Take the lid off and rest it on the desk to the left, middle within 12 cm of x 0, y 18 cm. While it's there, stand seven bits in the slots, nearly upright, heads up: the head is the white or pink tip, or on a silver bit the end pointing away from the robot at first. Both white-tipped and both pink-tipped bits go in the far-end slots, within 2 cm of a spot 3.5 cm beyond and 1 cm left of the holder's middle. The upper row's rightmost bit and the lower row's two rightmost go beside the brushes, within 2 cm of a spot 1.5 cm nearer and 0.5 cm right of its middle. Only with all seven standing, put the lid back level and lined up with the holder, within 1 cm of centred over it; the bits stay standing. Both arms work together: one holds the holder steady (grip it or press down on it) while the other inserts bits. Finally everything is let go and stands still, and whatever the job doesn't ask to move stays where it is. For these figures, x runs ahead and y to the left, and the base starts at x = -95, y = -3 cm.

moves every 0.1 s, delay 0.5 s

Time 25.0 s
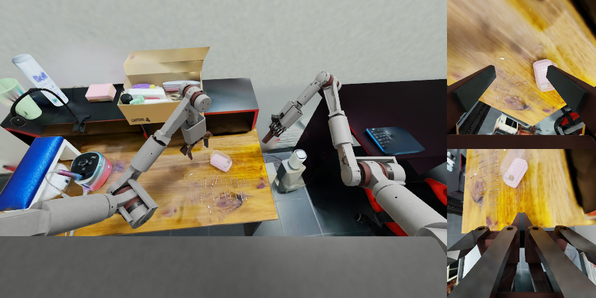C555 R545664376449583476494524597000e595617311 L474665359500600501570499571079e427626299 E500555

R492498505503494505500 L514499502500496500500e499490510
R496499502501497503500 L507499501e490490512
R496500502501497502500 L504500502500499501500
R495500503503495503500 L507501502500497500500
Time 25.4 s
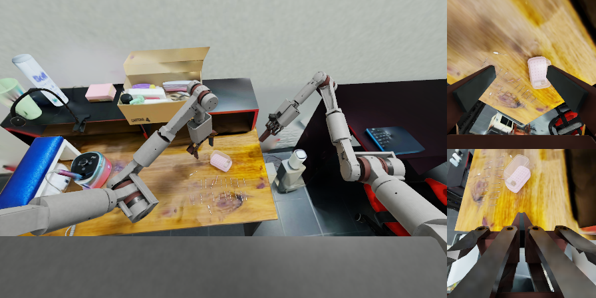C555 R542664377446580474483520597000e594615313 L479665360500600500567500575079e427623302 E500555

R494498503503495504500 L509500501500497500500
R495499502502496503500 L509500501500498500500e494490511
R495499503501497503500 L508500501500498500500e490488513
R495499502501497503500 L503499503500498501500
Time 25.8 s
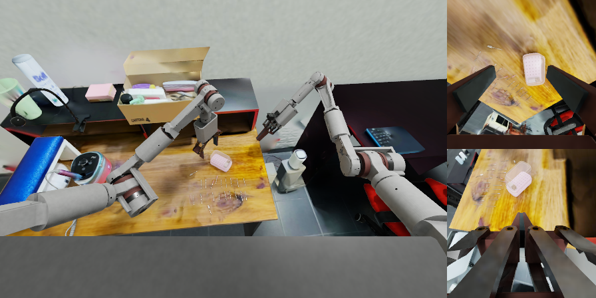C555 R539664379443577473474515595000e593611315 L484665361499600500563501578079e428620306 E500555

R497499502502497502500 L504499501
R497499502502497502500 L504500500500498500500
R497499502501498502500 L505500500e493492509
R497499501501498502500 L505500500e491490511
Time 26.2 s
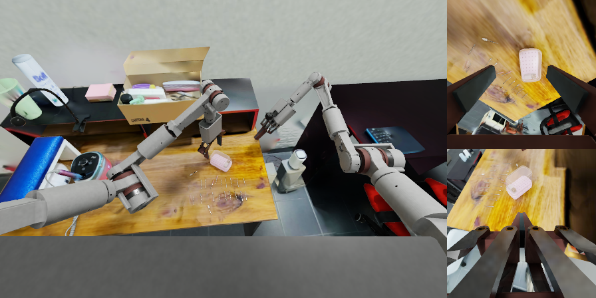C555 R536664380441575471468511594000e592609317 L488665361500600500560500580079e428618308 E500555

R497499501501498502500 L501500503501499501500
R498500502501498502500e494495502 L503500501
R498499502501498501500e494494502 L504500500500498500500
R495497501501498502500 L504500500e498493505
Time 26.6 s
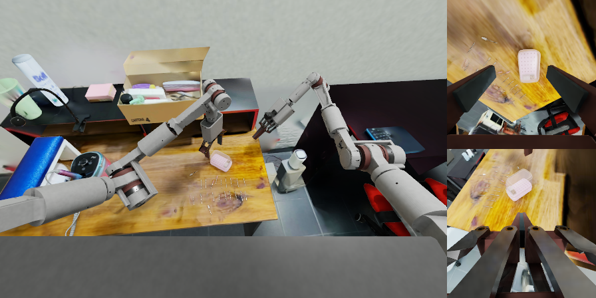C555 R535664381440574471464508593000e592607318 L491665360501600499558500582079e428615310 E500555

R497499501502497502500 L505500500e497492506
R497500501501498502500 L503500501500499500500
R497499502501498502500 L503500501
R497499502501498502500 L504500501500498500500
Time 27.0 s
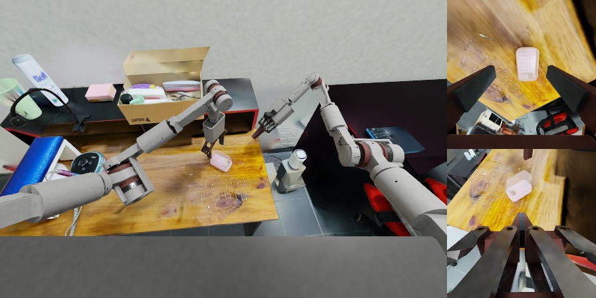C555 R534664381439573470461506592000e590605319 L491665361500600500556501583079e426613312 E500555

R497499501501498502500 L505500500
R499499501 L503499500
Le498495504
Le497496504
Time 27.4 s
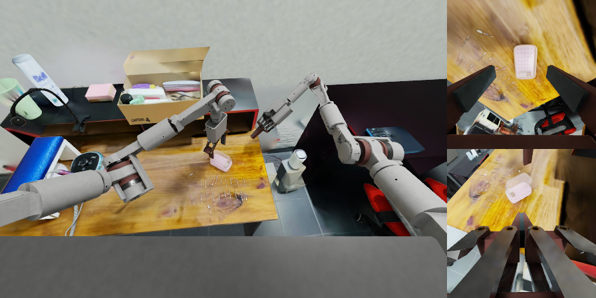C555 R533664382438572469458503591000e590603320 L493666361500600500555500584079e427612313 E500555

hold
hold
hold
hold
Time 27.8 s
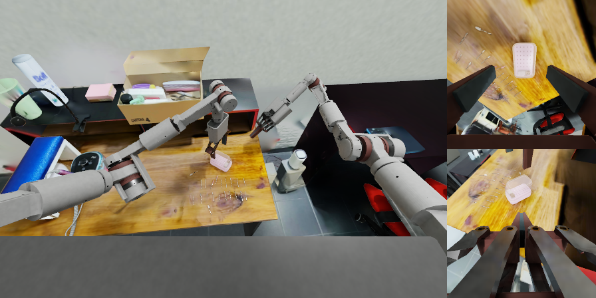C555 R532664382437571468456501590000e590602321 L495665361501600499554500584079e427611313 E500555

hold
L501506501
L501512501
L501514501
L501513501
L501507500500499500500
L501507499
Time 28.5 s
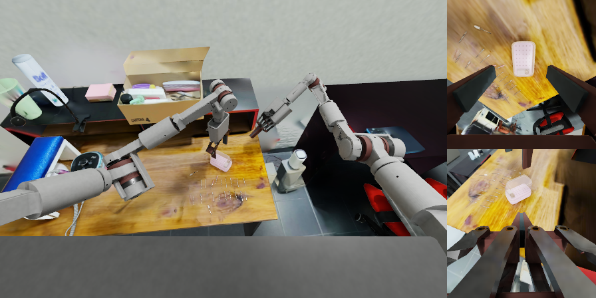C555 R532664382437571468456501590000e590601321 L495666362500600500553500585079e427610314 E500555

L500510500
L500510500
L501508500
L500508500
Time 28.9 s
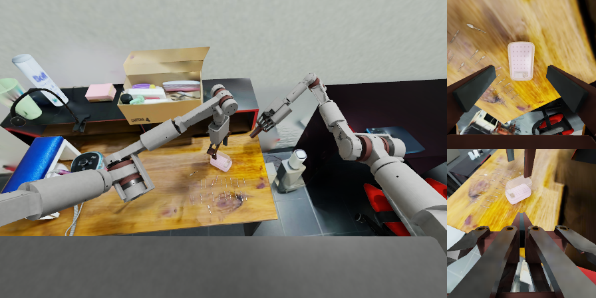C555 R532664382437571468456501590000e590601321 L496670363500600500553500585079e427611313 E500555

L500507500
L501505500
L501505500
L500505500
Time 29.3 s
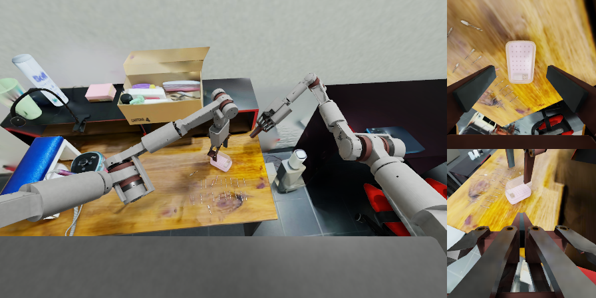C555 R532664382437571468456501590000e590601321 L496674363500600500552500585079e427612312 E500555

L499505499
L500504499
L500504500
L500504500
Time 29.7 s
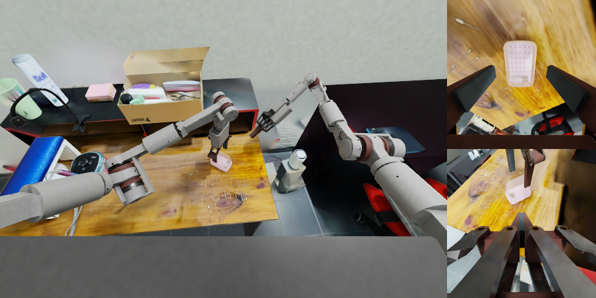C555 R532664382437571468456501590000e590601321 L496677363500600500552500585079e427613312 E500555

L500504500
L500504500
L500504499
L500504499
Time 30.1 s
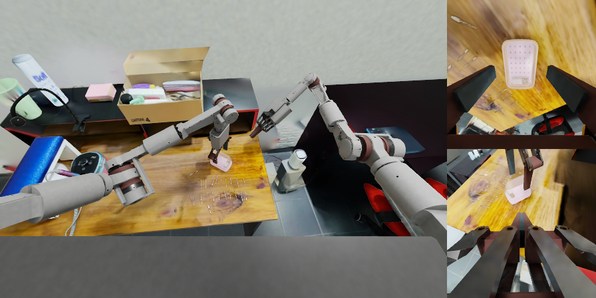C555 R532664382437571468456501590000e590601321 L496679363500600500552500585079e427614311 E500555

L500504500
L500504500
L500504500
L500502500
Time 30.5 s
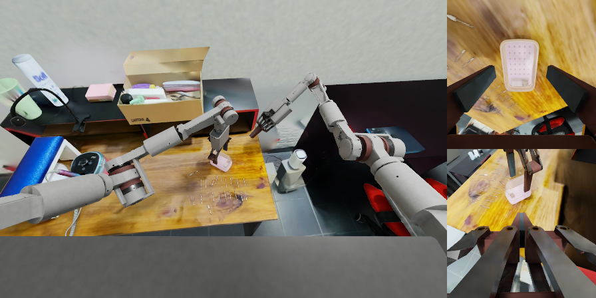C555 R532664382437571468456501590000e590601321 L496681363500600500552500585079e427614311 E500555

hold
hold
hold
R500500500500500500504 L500500499500499500494
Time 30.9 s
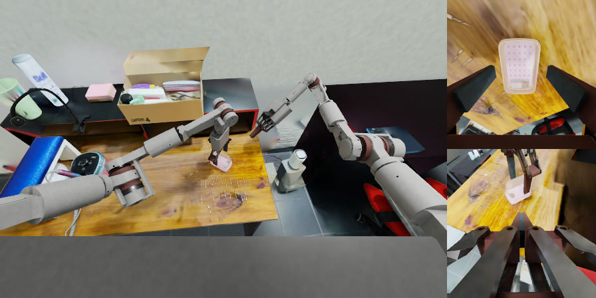C555 R532664382437571468456501590000e590601321 L496683363500600500552500585079e427614311 E500555

L500500499500499500494
L500500500500500500487
L500499500500500500487
L500499500500500500487
L500500500500500500487
L500499500500500500487
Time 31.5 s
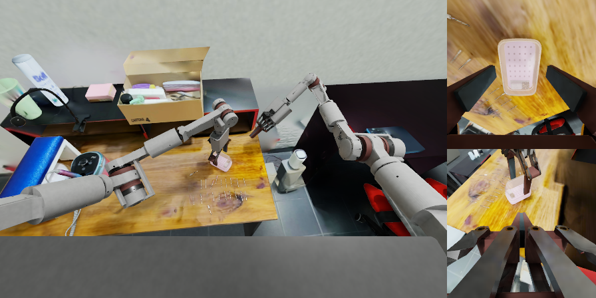C555 R532664382437571468456501590000e590601321 L496683363500600500552500586075e427615310 E500555

L500499500500500500487
L500500500500500500487
L500500500500500500494
L500499500500500500494
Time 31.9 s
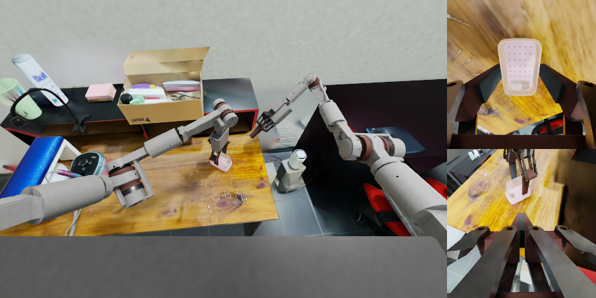C555 R532664382437571468456501590000e590601321 L496683363500600500552500586057e427615310 E500555

L500499500500505500494
L500500500500509500504
L500500500500510500500
L499500501500511500500
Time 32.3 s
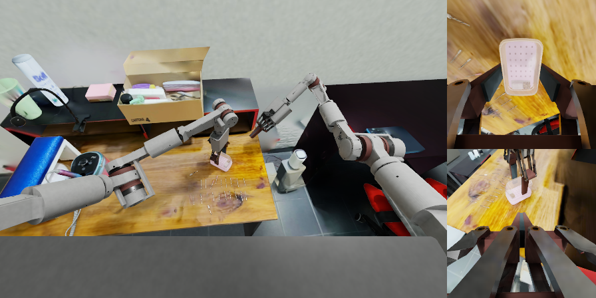C555 R532664382437571468456501590000e590601321 L496683363500600500552500585056e427615311 E500555

L499495501500506500500
L499489500e504501498
L498487499e502502497
L496488498500501500500
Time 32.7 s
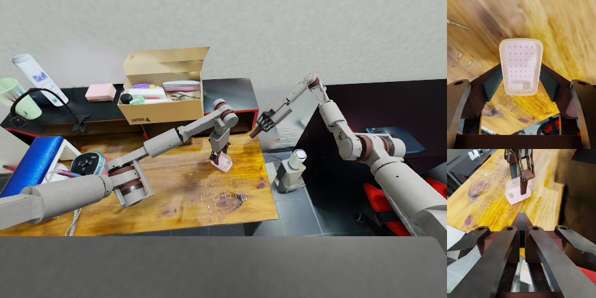C555 R532664382437571468456501590000e590601321 L496683363501600500561500579056e427614311 E500555

L494488499
L494487499
L494487499500501500500
L494488499
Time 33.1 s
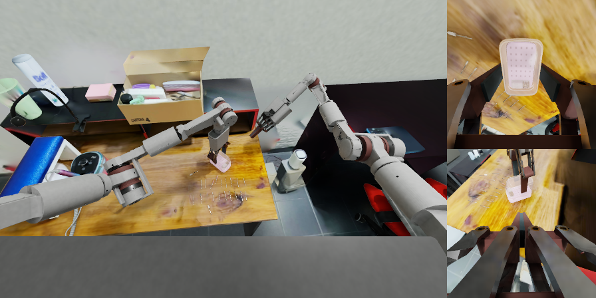C555 R532664382437571468456501590000e590601321 L495680363500600500565500576056e426614311 E500555

L496492500500501500500
L493497499500502500500
L488500497500502500500
L486500497500502500500
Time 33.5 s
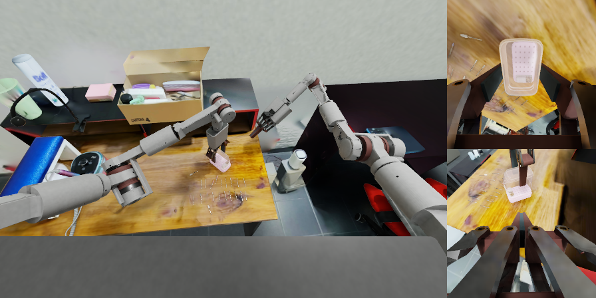C555 R532664382437571468456501590000e590601321 L493675361500600500567500575056e425614312 E500555

L486501497500503500500
L487501497
L486501496500502500500
L486501496500503500500e491510493
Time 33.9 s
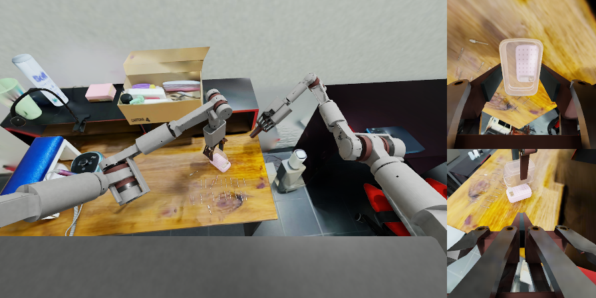C555 R532664382437571469456501590000e590601321 L490672362500600500568500573056e422614312 E500555

L491501498e497508494
R497499499 L493501497
R495500498 L489500497500502500500
R494501497 L486501497500503500500
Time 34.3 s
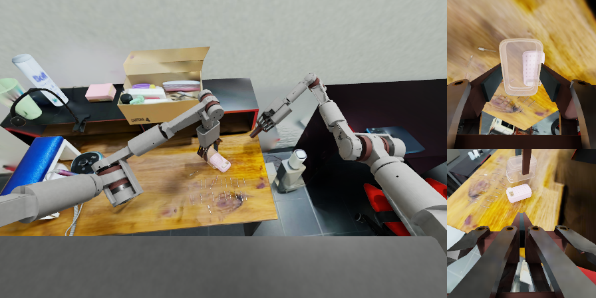C555 R532664382437571469456501590000e590601321 L484673360500600500571500571056e417617311 E500555

R495500497 L486501496
R495500497 L486501496500502500500
R494501497e491504496 L486501497500503500500
R494501497e491504496 L486501497500502500500e494509492
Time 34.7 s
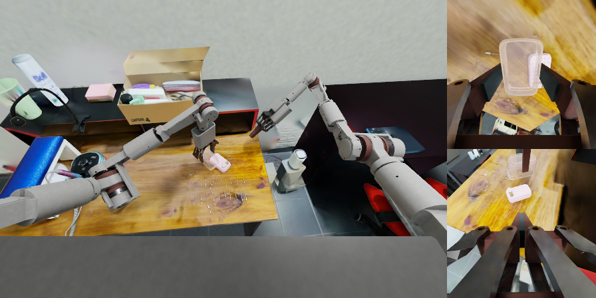C555 R531663382437571469456500590000e589602321 L480673359500600501573500568056e413619309 E500555

R494498498 L491500498e500508492
R496500498 L493501497499501499500
R495500498 L489501497500503500500
R495500497 L486501496
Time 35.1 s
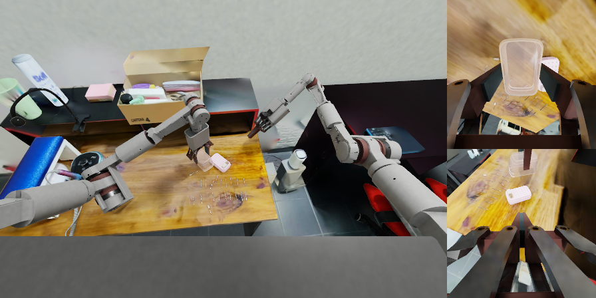C555 R529664381437572469456500590000e588603320 L475673357500600501575500566056e409621308 E500555

R495501497 L486501496500502500500
R494501497 L486501496500503500500
R494500497 L486501497e493506493
R494501497 L485501497499502500500e494507492
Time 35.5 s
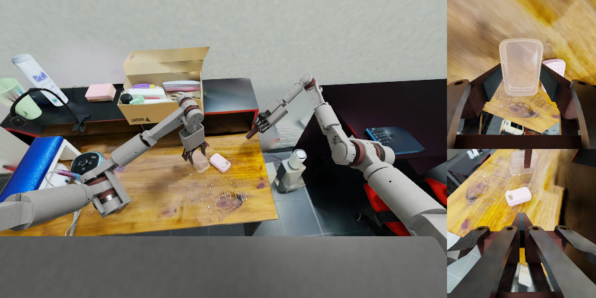C555 R527664380437571469455500590000e585605319 L470674356500600500577499564056e405624306 E500555

R497501498 L492501497
R497500498 L492501498500501500500
R495500498 L489500497500502500500
R494501497 L486501496500503500500
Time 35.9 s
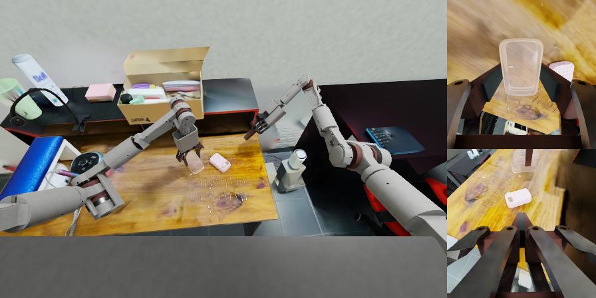C555 R525664379437571469455500590000e584606318 L464674355500600501579500561056e401625304 E500555

R495500497 L486501496
R495500497 L486501496500502500500
R494501497 L486501497
R494501497 L486501497500502500500
